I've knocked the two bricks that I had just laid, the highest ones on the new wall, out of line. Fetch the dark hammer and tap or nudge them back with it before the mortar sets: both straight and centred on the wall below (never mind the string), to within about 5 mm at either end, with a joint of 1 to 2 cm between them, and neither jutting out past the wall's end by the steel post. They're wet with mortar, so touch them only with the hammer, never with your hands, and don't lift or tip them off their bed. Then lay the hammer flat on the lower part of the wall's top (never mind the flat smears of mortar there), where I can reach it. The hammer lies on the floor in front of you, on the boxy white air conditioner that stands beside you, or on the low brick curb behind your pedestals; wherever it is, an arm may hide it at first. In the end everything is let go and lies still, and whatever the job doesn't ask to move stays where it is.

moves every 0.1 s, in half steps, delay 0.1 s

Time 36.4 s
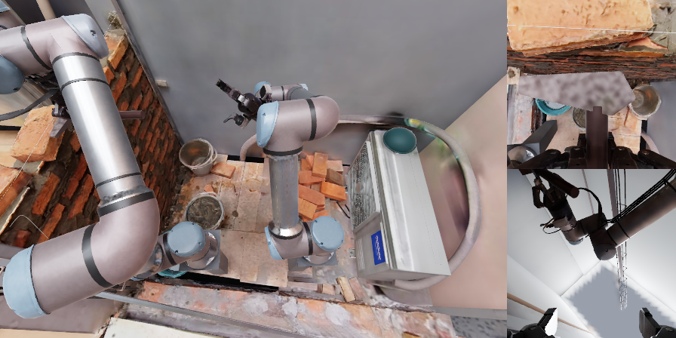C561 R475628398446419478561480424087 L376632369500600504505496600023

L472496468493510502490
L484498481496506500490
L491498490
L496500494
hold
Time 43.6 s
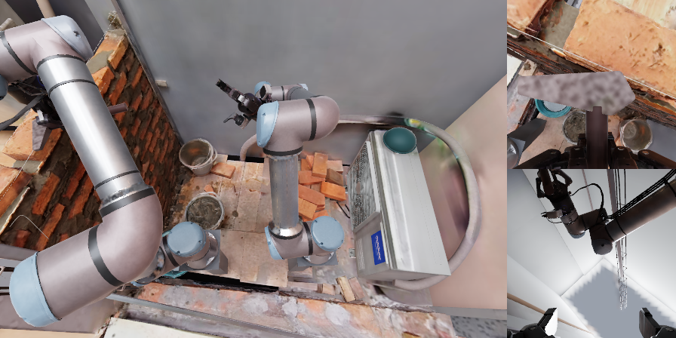C561 R475628398446419478561480424087 L363630362493600505465493593023

L502492501504482501490
L500496500502490501490
hold
hold
hold
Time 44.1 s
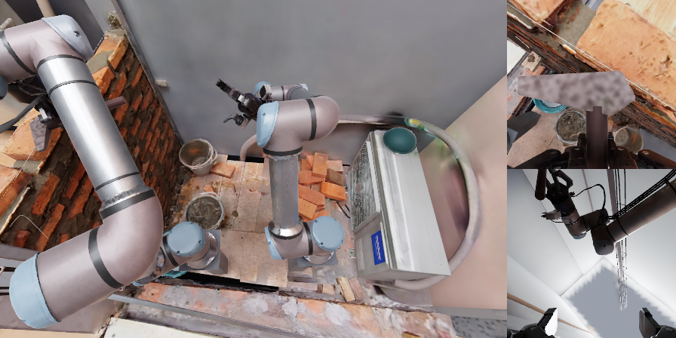C561 R475628398446419478561480424087 L363629362491599506454491588023

hold
hold
L498500499
L490498498502494501490
L478496496502482501490
L462494494504468501490
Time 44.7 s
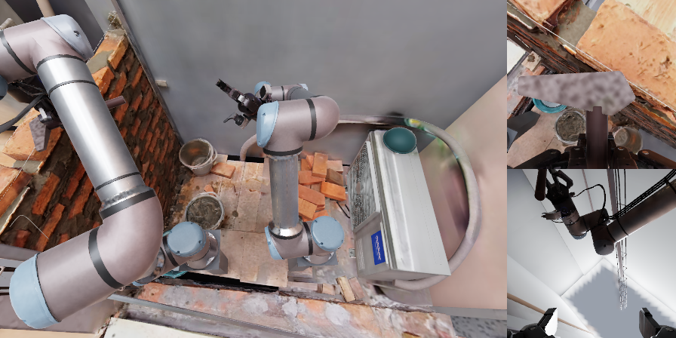C561 R475628398446419478561480424087 L363629362491599506453490588023

L446492490504452501490
L428490486504438501490
L413488480506426502490
L398488474507414503490
L384486467509404504490
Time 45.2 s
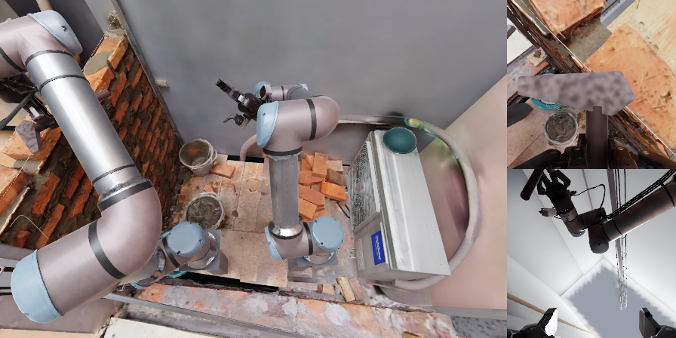C561 R475628398446419478561480424087 L355627360489599506433488573023

L374486459511394504490
L363486448511386506490
L356488439512380507490
L352488429512376507490
L348490417514374508490
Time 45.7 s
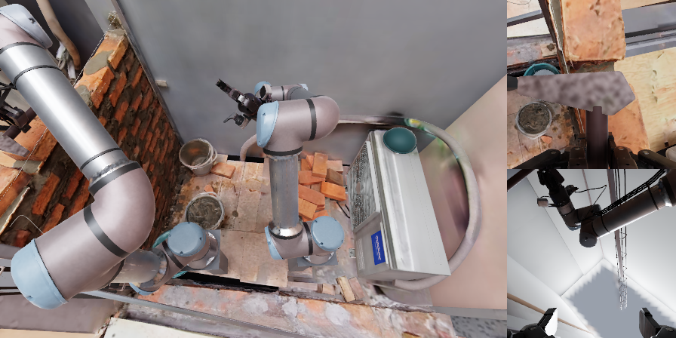C561 R475628398446419478561480424087 L338625355484599504407484532023

L347492408516372508490
L348494398515372510490
L352496388517372511490
L357498382517374511490
L364500378517378513490
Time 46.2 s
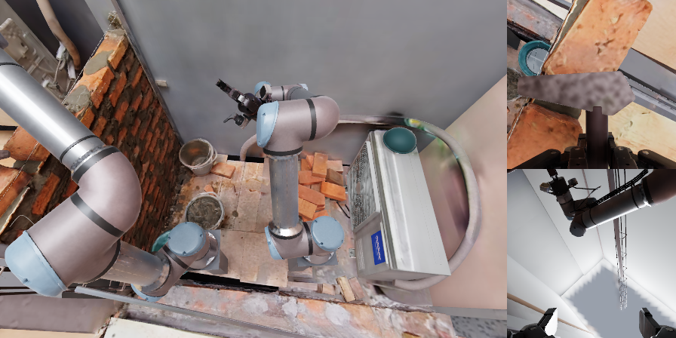C561 R475628398446419478561480424087 L313623340478598498411479460023

L372502375517384513490
L382504376515390512490
L394504379515400512490
L406506386513408511490
L421506398511420511490
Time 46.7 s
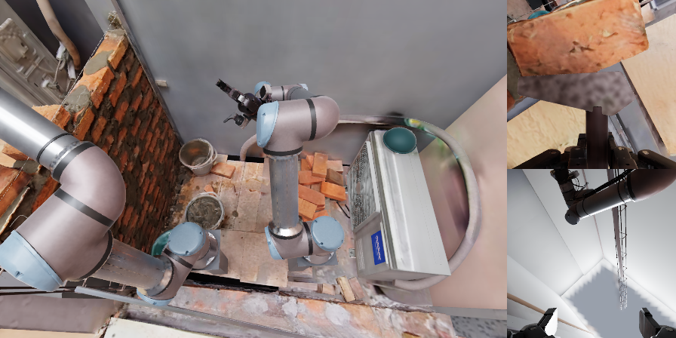C561 R475628398446419478561480424087 L294623322475596492450480416023

L434506409509432510490
L448506427508446507490
L463504445506460507490
L477504466503474503490
L486504480502486501490
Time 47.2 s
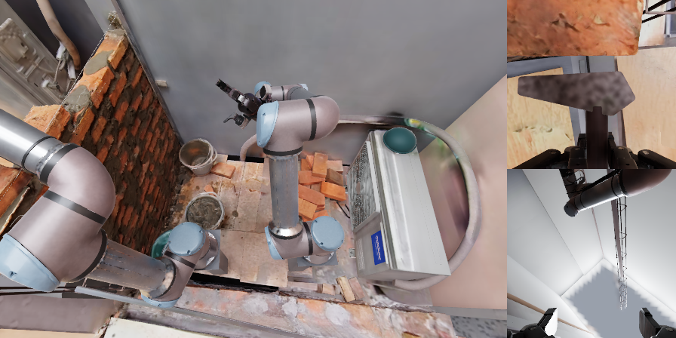C561 R475628398446419478561480424087 L285624309473596488482483403023

L492502488502492501490
L496502494
L497504497
hold
hold
